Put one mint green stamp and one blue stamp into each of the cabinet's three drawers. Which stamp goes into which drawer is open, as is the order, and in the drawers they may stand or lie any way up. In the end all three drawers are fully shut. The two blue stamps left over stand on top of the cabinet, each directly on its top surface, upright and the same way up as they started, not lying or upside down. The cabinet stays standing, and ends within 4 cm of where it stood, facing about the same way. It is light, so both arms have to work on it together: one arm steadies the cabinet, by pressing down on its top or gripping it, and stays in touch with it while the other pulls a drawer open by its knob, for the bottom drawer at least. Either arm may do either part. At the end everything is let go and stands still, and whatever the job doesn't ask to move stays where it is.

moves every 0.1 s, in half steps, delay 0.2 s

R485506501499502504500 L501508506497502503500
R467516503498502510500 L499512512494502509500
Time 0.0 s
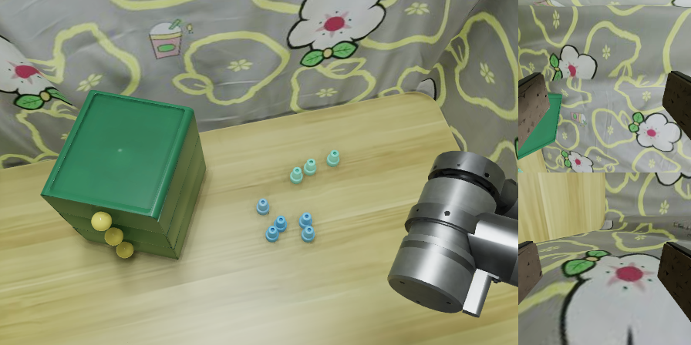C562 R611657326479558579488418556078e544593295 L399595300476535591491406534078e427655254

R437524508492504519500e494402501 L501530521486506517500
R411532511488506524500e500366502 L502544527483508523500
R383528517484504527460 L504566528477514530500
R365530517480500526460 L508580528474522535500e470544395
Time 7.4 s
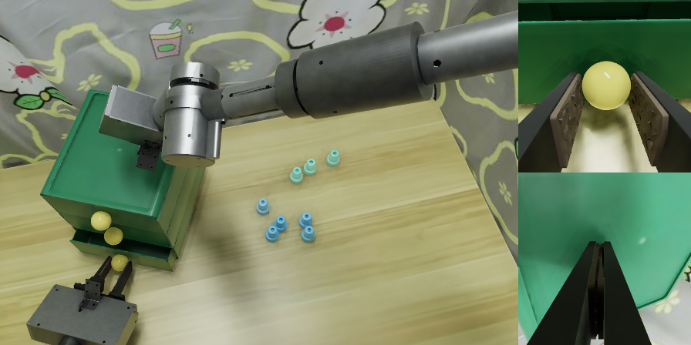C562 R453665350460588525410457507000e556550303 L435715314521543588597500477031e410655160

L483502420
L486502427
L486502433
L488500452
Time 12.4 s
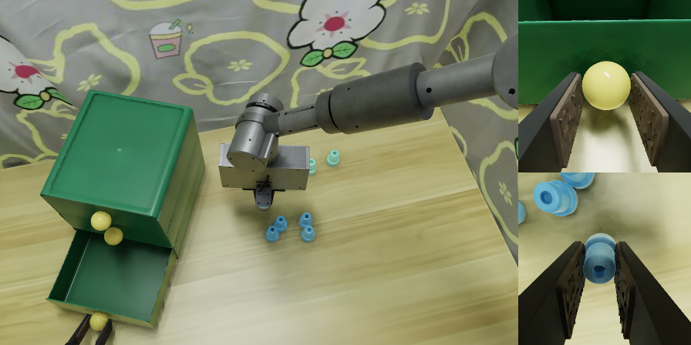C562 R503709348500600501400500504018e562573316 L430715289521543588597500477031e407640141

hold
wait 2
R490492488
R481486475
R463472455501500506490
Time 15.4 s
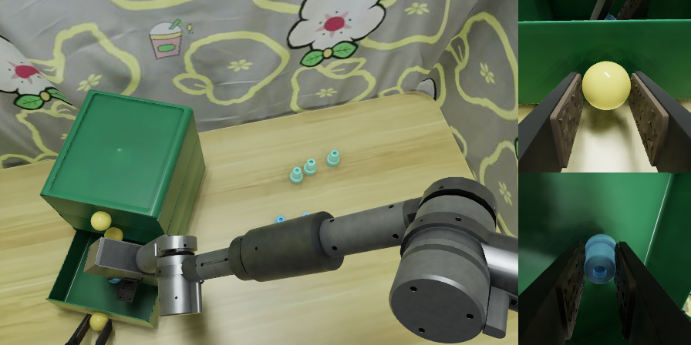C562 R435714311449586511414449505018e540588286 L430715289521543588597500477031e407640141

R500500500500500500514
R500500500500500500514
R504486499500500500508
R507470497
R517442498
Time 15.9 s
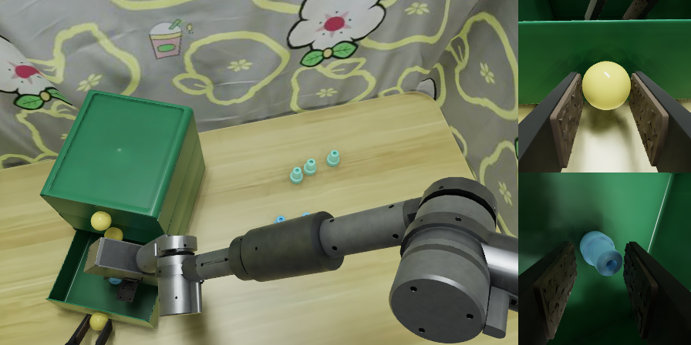C562 R435714310450586510414449505031e539586286 L430715289521543588597500477031e407640141

R530422496
R561422495500502498509e507378489
R586432491499504496509e510376476
R612456496496508489500
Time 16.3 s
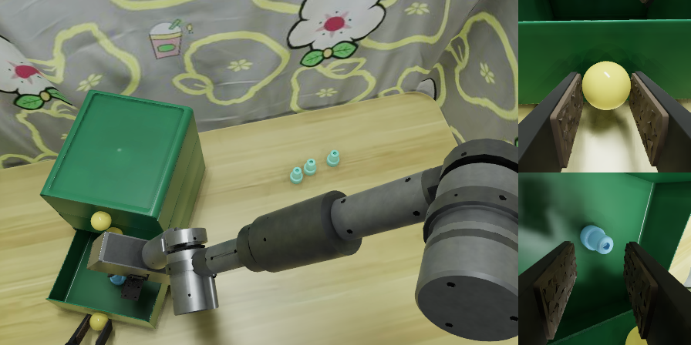C562 R441703309450586510414449506034e539571286 L430715289521543588597500477031e407640141

R624472503495514485500
R628492523492518480500
R622502542490520479500
R609512572489524477500
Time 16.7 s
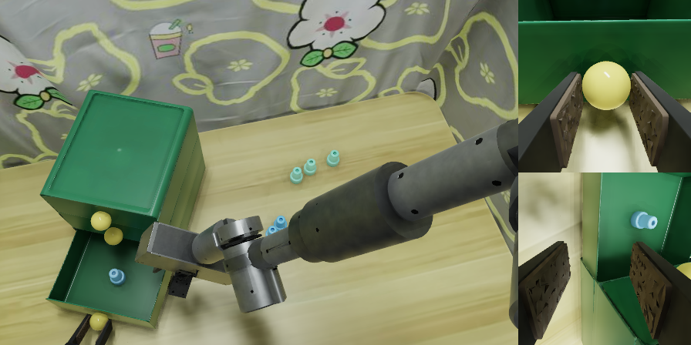C562 R466695308460591511410458515039e543550284 L430715289521543588597500477031e407640141

R599520590487526475500
R586522603487526477500
R579522606489524477500
R579522606488522479500e545548565
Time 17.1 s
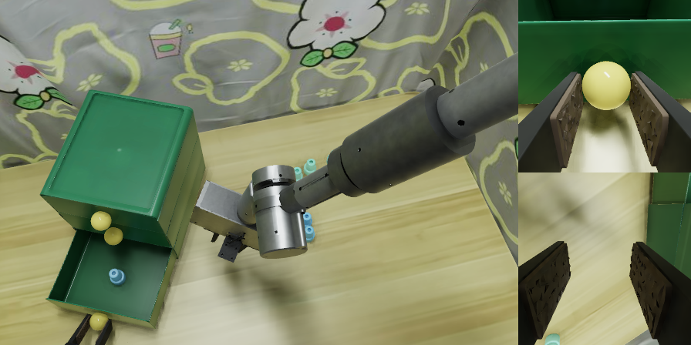C562 R489698324478597509408477533039e554549301 L430715289521543588597500477031e407640141

R581522604488522479500
R582520600490520481500
R582520598493516486500
R569518583496510491500
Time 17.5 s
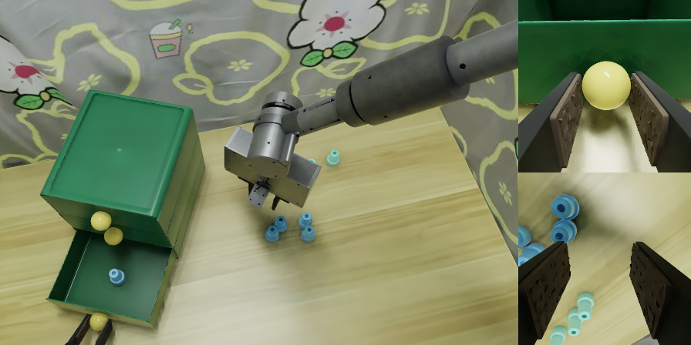C562 R503702343493600504412492546039e563558314 L430715289521543588597500477031e407640141

R558516568497506495500
R540510548
R527508533
R511504515
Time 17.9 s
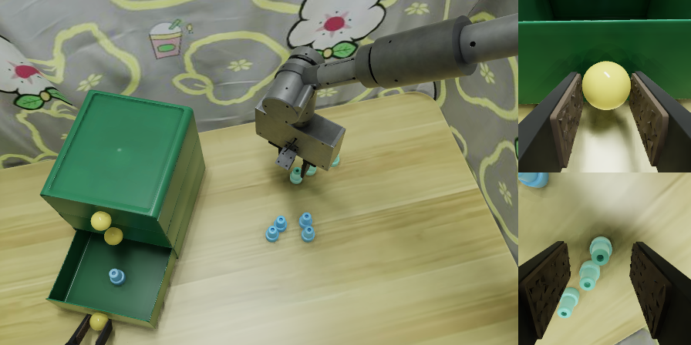C562 R519705363501600500415501553039e571567322 L430715289521543588597500477031e407640141

R503500505
hold
hold
R497518495
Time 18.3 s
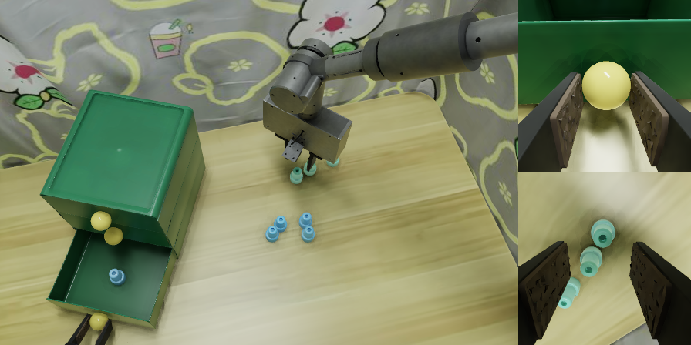C562 R521706366501600500416501554039e573569324 L430715289521543588597500477031e407640141

R496534491
R498548491
R501554494
R501544496
R500532498
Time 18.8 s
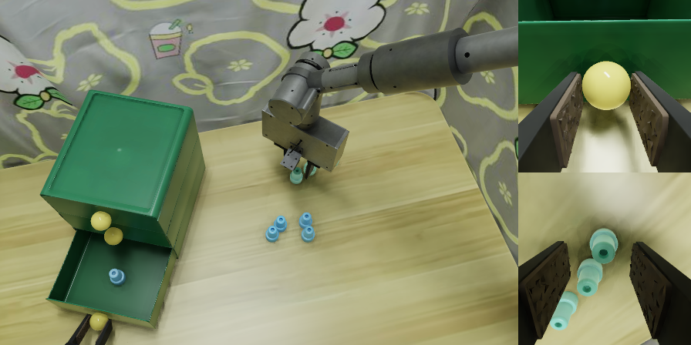C562 R520713365501600500416501554039e572574323 L430715289521543588597500477031e407640141

R500516500500500500470
R500504500500500500470
R500500500500498500487
R500500500500498500492
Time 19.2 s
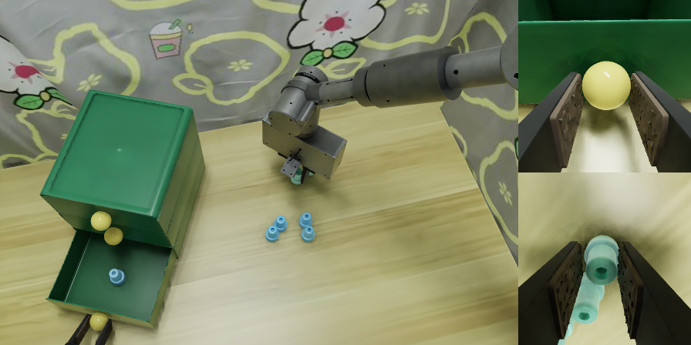C562 R521718364501600500416501554020e571579323 L430715289521543588597500477031e407640141

R500500500500500500492
R500500500500500500492
hold
hold
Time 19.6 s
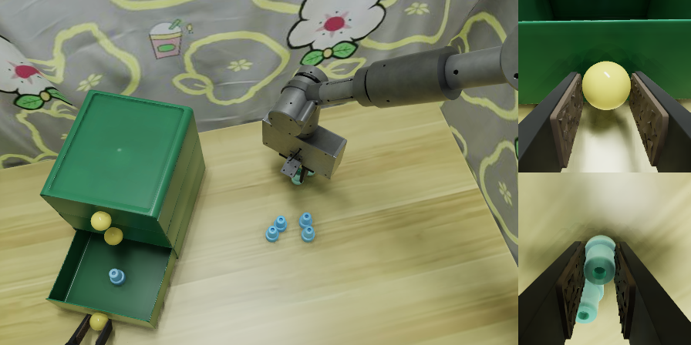C562 R521718364501600500416501554017e571579323 L430715289521543588597499477031e407640141

R500478500
R500454500
R497438503
R497434503
R500460502
R500488500
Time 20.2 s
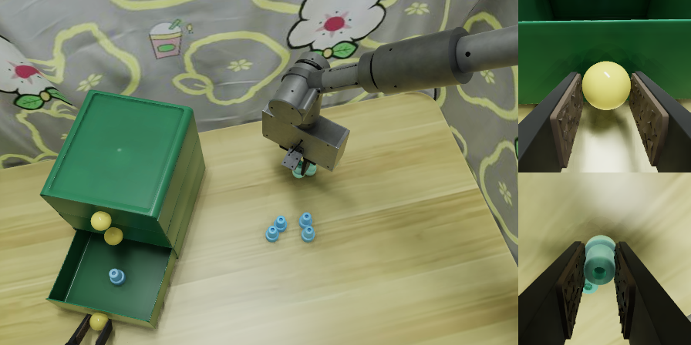C562 R521709365501600500415501553017e572572323 L430715289521543588597499477031e407640141

hold
hold
hold
hold
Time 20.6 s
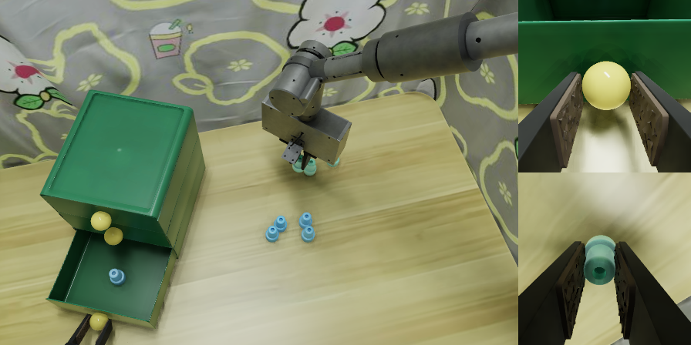C562 R520706365501600500415500553017e572567323 L430715289521543588597499477031e407640141

R487496485
R476490472
R453482444501498504490
R434476420502496509490
R419470404503494515490
R413468396504492519490
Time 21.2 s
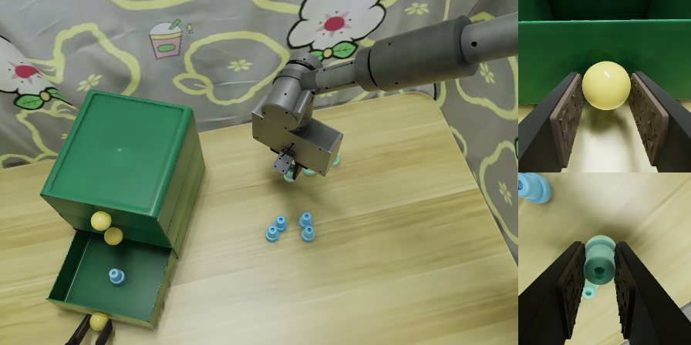C562 R516704359500600501415500553017e570565321 L430715289521543588597499477031e407640141

R411464392505490522490
R414464391507488524490e454438430
R414462391506488526490e452442422
R416462391506488526490
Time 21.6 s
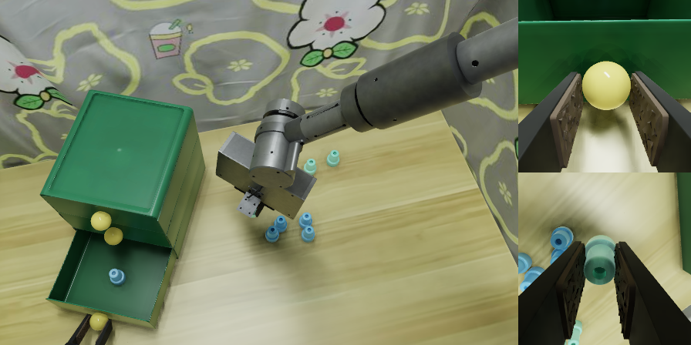C562 R495697334484599503414484548017e561552310 L430715289521543588597499477031e407640141

R406472399506488526490
R396482405506486526490
R381504428507488524490
R372522451505490522490
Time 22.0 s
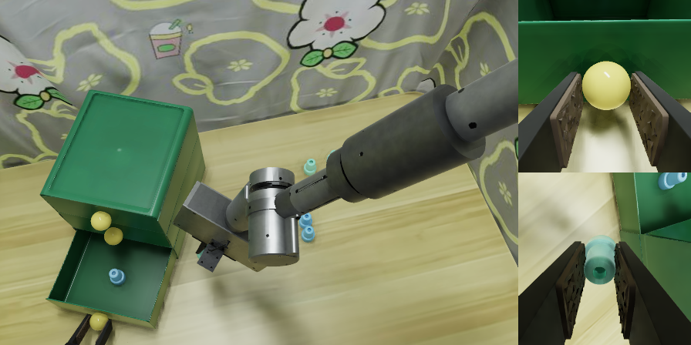C562 R476690312464593505415465540017e551545294 L430715289521543588597499477031e407640141

R375546472502492517490
R380564487501494513490
R405572495501498506490
R431574497
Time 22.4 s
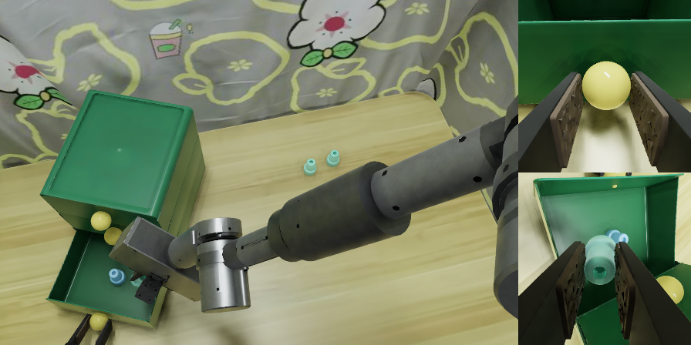C562 R448696304450586505419451534017e541558285 L430715289521543588597499477031e407640141

R459566499
R478556497
R489540495
R494528499
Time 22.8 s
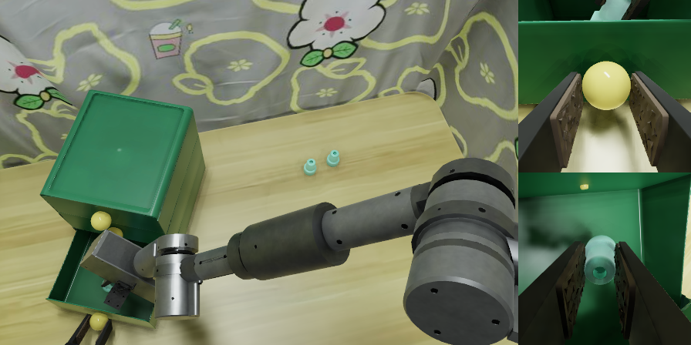C562 R435709305449586506420450533017e539580286 L430715289521543588597499477031e407640141

R498514500
R500504498
hold
hold
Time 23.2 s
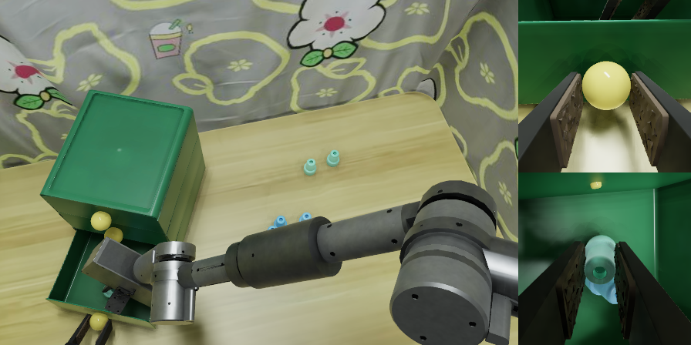C562 R434714304449586505420450533017e539587285 L430715289521543588597499477031e407640141

R500500500500498500514
R500500502500498500514
R504486501500500500508
R506472499
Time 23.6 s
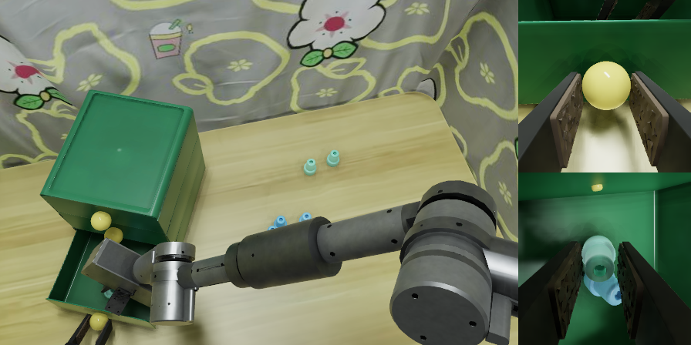C562 R434714304449586505419450532022e539587285 L430715289521543588597499477031e407640141

R516444500
R529424500
R560424505503496495509
R589436504502492490509
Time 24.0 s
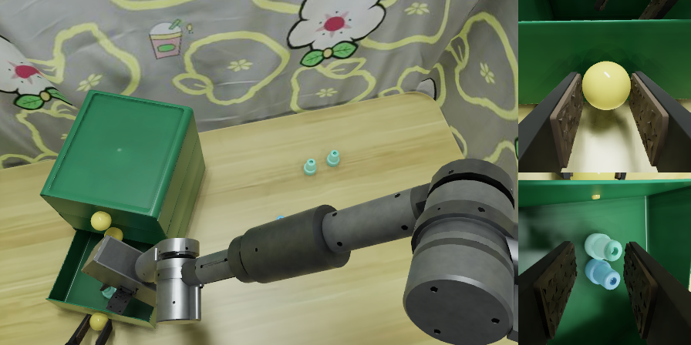C562 R437707303449586505419451532031e539576286 L430715289521543588597499477031e407640141

R613458509502486482500e542408542
R624474515503482478500
R629496527504480474500 L503500513
R627508537504480472500 L505500526
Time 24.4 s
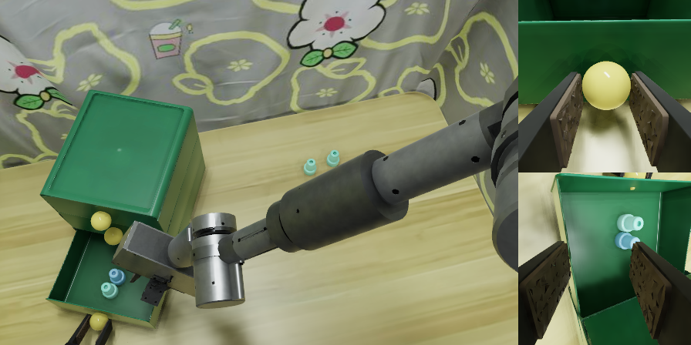C562 R454696303456590503414457527039e544557290 L430715289521543588597499477031e407640141

R622518548505480470500 L510498547
R621524554503478470500 L514498565
R618524559502480472500 L518498576
R617524563502482474500 L519496582
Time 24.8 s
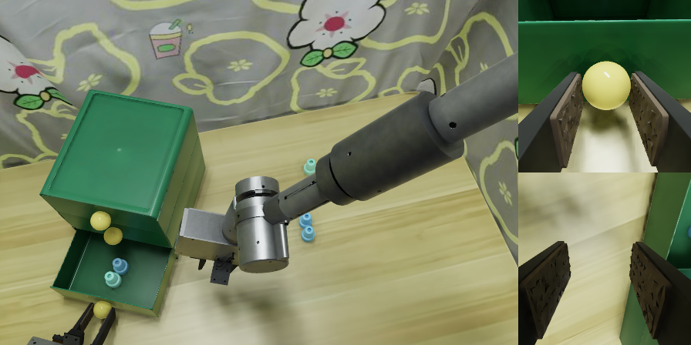C562 R481698310475597500404476511039e554551301 L431715294522543588597499476031e407644145

R615522565503484478500 L519496582
R612520566502486480500 L519496580
R594516556501490488500 L516496565
R578514546501496494500e526494520 L513494552
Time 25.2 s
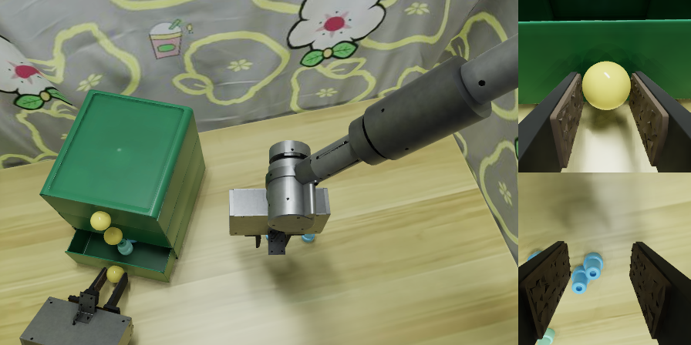C562 R508703324496600500400496494039e563552312 L435714312522543588597499476031e409654158

R555510531e516492510 L509496535
R536506520 L506498526
R516504510 L503500513
R503500503 L501498504
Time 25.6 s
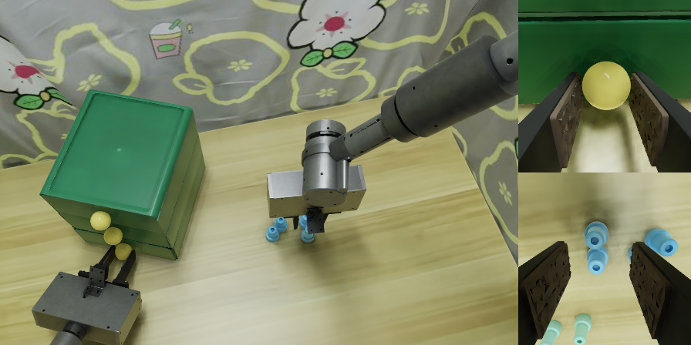C562 R523705333501600501400501491039e568552316 L437714322522543588597499476031e410659167

L500500500500500500523
L500502500500500500523
L498492489500500500511
L495484478
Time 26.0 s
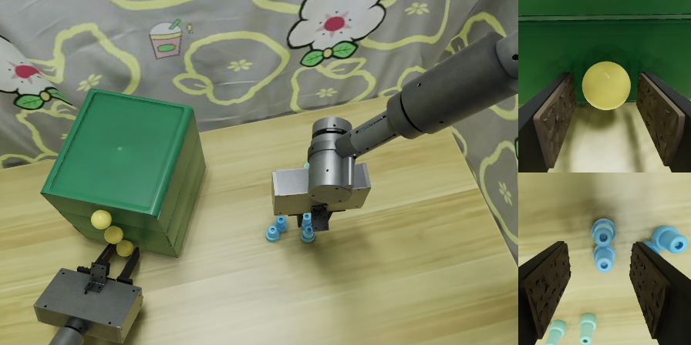C562 R525706334501600501400501491039e569552317 L437714323522543588597499476041e410660168

L494462474
L495442476
L497436487
L499438496
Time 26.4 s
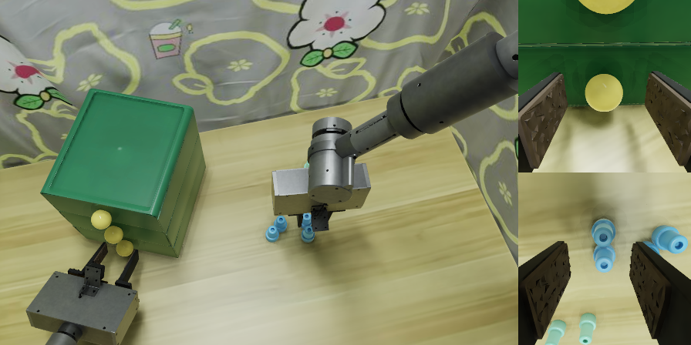C562 R525706334501600501400501491039e569552317 L437707320522542588597499477053e410658164

L500454500
L500468502
L500486502
hold
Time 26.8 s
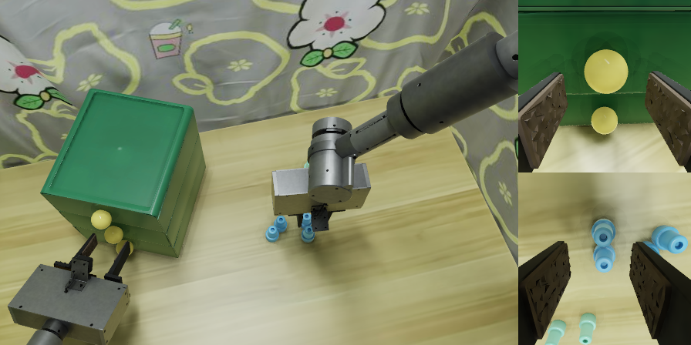C562 R525706334501600501400501491039e569552317 L436695319522542588597499477053e408656162

hold
hold
R503518497 L506500508
R502534492498502502500 L511502517
R502548490 L510502521500500500494
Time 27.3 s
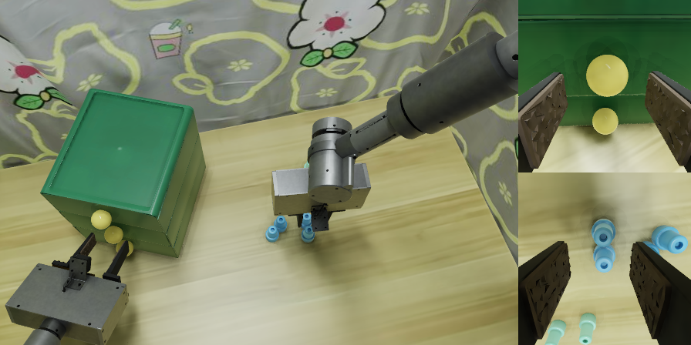C562 R524706334501600501400501491039e569553317 L436695319521542588597499477053e407656162

R503554497 L506504518500500500494
R502542498 L504502509500500500472
R500530498 L502502502500500500473
R500514498500500500470 L500500500500500500491
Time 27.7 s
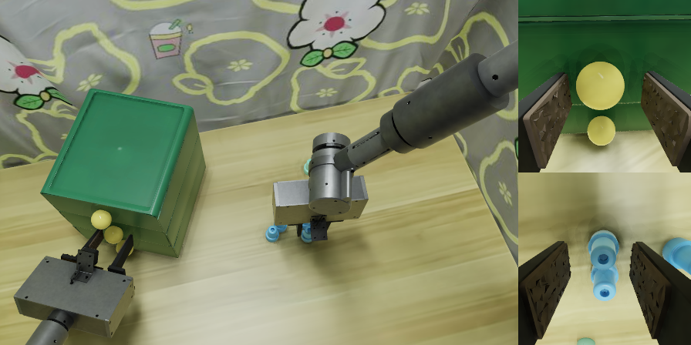C562 R525715333500600499400500492039e568559318 L438695322522542588597500476039e408658165

R500504500500500500470 L500500502500500500491
R500500500500500500487 L500500500500500500491
R500500500500500500493
R500500500500500500493
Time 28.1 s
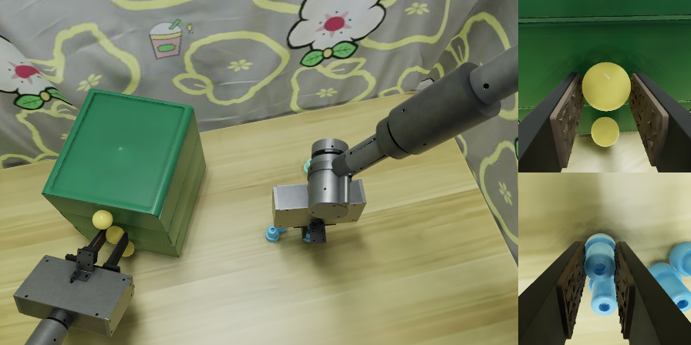C562 R525718333500600499400500492017e567562318 L438695323521542588597500476031e408658165

R500500500500500500493
L498500491
L496500483
R500480500 L491502465
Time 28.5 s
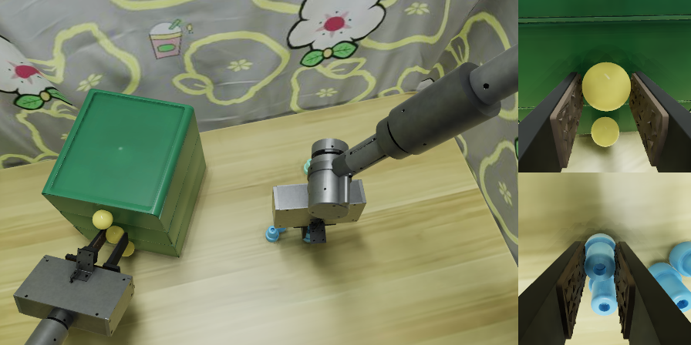C562 R525718333500600499400500492017e567562318 L438695323521542588597500476031e408658165

R500458500 L488502452
R500442502 L485504437
R499436504 L484504427
R500462502e503466488 L483504422
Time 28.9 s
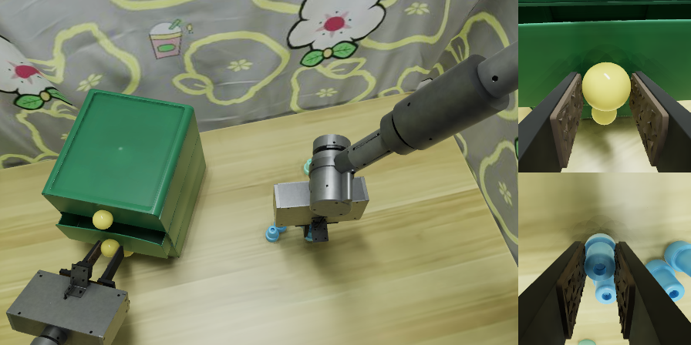C562 R525713332500600500400500491017e568558318 L436695315521542588597500477031e408653158

R498488502e494486490 L483504420
L484504427
L485504431
L489504448
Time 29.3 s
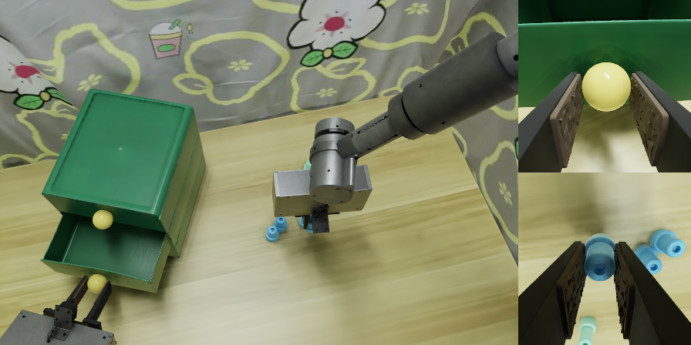C562 R525706333500600500400500492017e569551316 L433695301521542588597500477031e407644146

L491504465
L496502483
L497502493
hold
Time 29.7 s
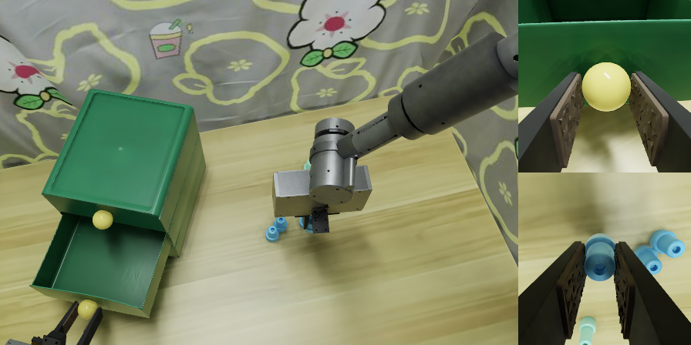C562 R525706333500600500400500492017e569551316 L431695291521542588597500477031e406635137

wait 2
R485492495
R472484490
R440470476502500502490
R415458469503502505490
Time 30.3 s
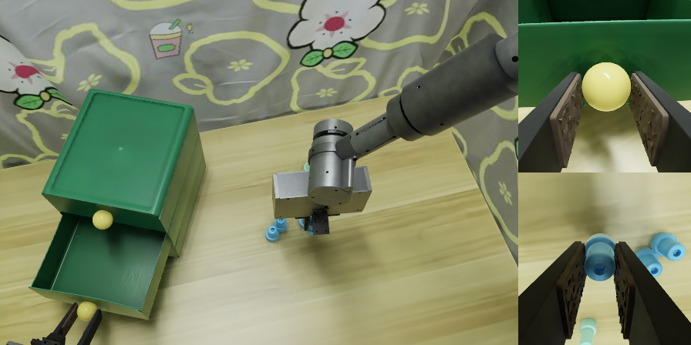C562 R524705332501600499400501491017e568551315 L431695290521542588597500477031e406635137

R395448458502504509490
R385444454504504511490
R381440455505504513490
R382436457505504515490
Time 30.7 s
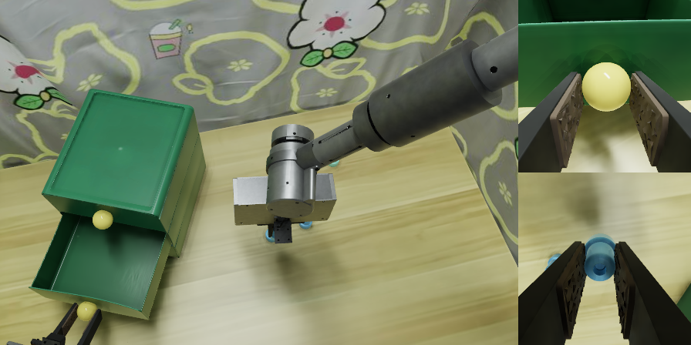C562 R505696325496600501400496494017e562548309 L431695290521542588597500477031e406635137

R384434460505506515490
R384434462505506515490e463482438
R381442463505504515490e461494438
R377452464504506517490
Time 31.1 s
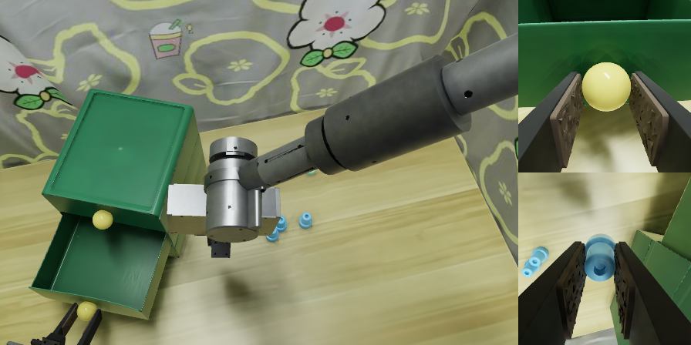C562 R480683317485599505401485498017e555544298 L431695290521542588597500477031e406635137

R386486468503506515490
R397518473503504513490
R419556478503502507490
R436582484502500502490
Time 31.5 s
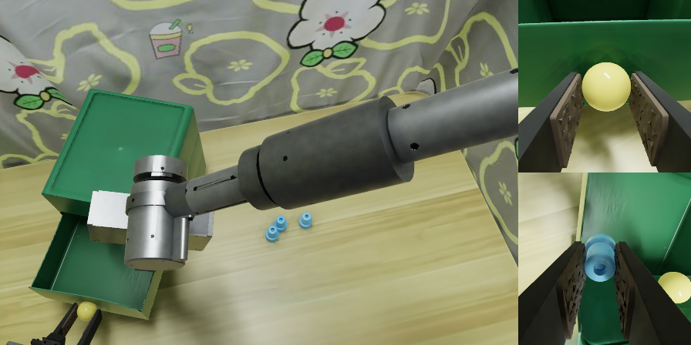C562 R454675310473596509404473501017e546548288 L431695290521542588597500477031e406635137

R461582491
R481572494
R492550498
R496534499
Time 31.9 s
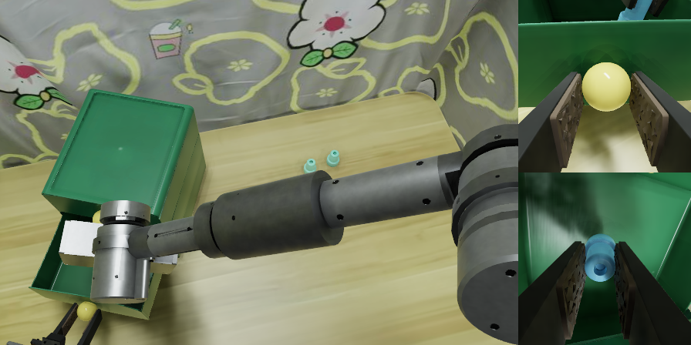C562 R443690307471595510404471502017e539566284 L431695290521542588597500477031e406635137

R500516500
R500504500
hold
hold
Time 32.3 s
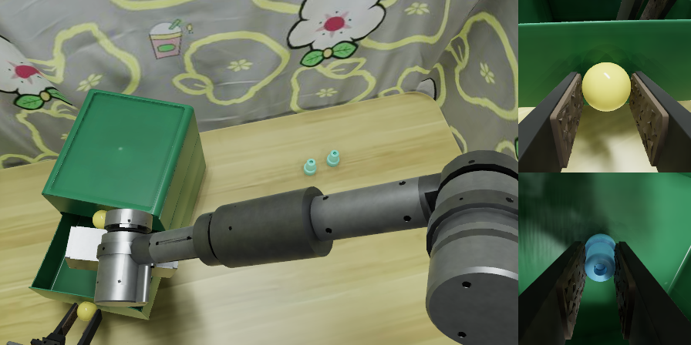C562 R442696308471595510404471502017e538573284 L431695290521542588597500477031e406635137

R500500500500500500514
R500500500500500500514
R500500500500500500508
hold
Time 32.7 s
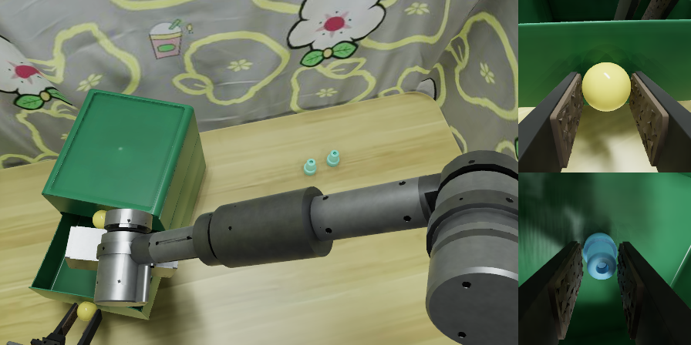C562 R442696308471595510404471502026e538573284 L431695290521542588597500477031e406635137

hold
hold
R504482499
R507464497
R515434499
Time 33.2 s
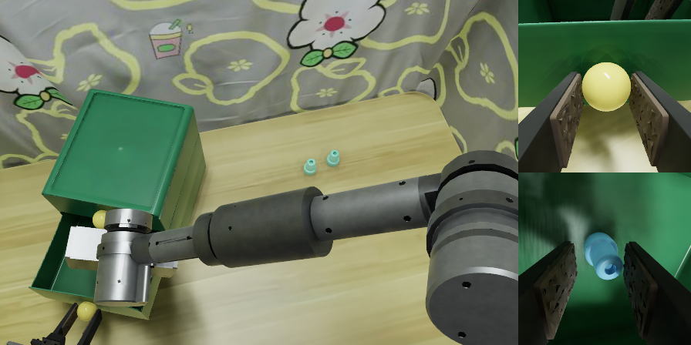C562 R442695308472595510404471502030e538571284 L431695290521542588597500477031e406635137

R523414499
R550426507500502500509
R572448510498502498509
R601482523498500491500
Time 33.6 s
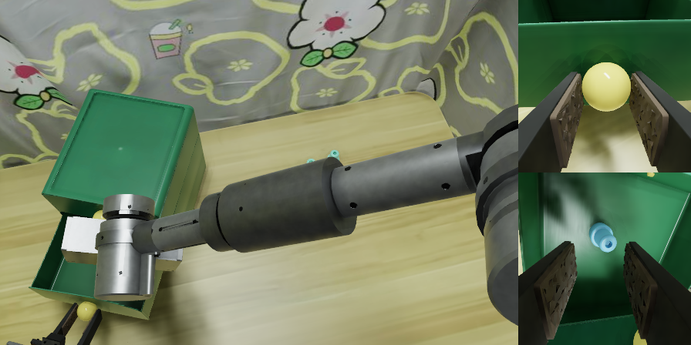C562 R447682307472595510404471501033e542558285 L431695290521542588597500477031e406635137

R621506537496500489500
R623526556495500487500
R613534570495502487500
R604542583495502487500
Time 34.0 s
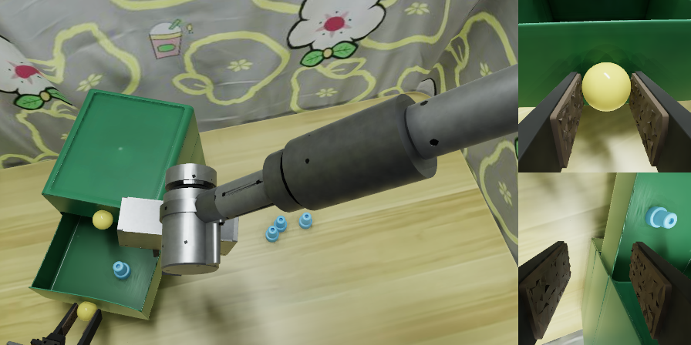C562 R469680312478597508403478502039e550544291 L431695290521542588597500477031e406635137

R599544590495502487500
R596544595495502487500
R591542598497502487500
R593544599497502487500
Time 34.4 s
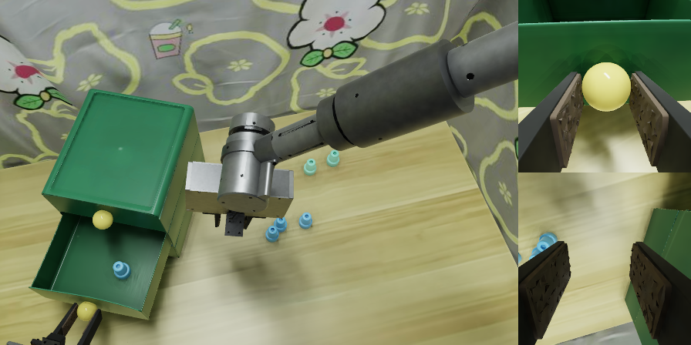C562 R491689329488599504401488503039e559547305 L431695290521542588597500477031e406635137

R593544597494502488500
R593542597496504491500
R592542594498504491500e536548539
R579538579497502493500e530540531
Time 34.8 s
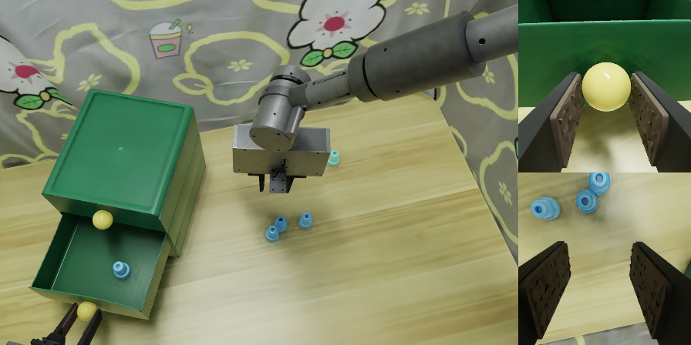C562 R510697350497600501400497504039e568556317 L431695290521542588597500477031e406635137

R565532566
R547522547
R532514532
R515508514
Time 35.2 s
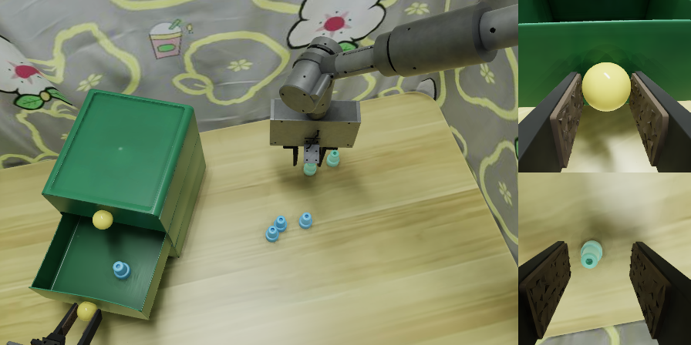C562 R525704366501600500400501504039e575564324 L431695290521542588597500477031e406635137

R503502503
hold
hold
R501518504
